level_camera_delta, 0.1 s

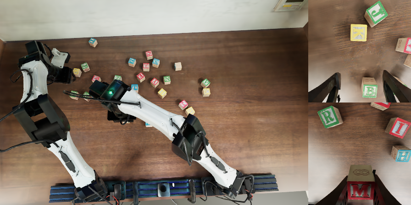R -120 795 243, -2 100 1, 100 2 5, 29. L -394 824 439, 8 95 29, 99 -5 -12, 58. Camera 908, -1 93 36, 100 1 0

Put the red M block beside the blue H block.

R488515500501500500485 L496503522507506500501
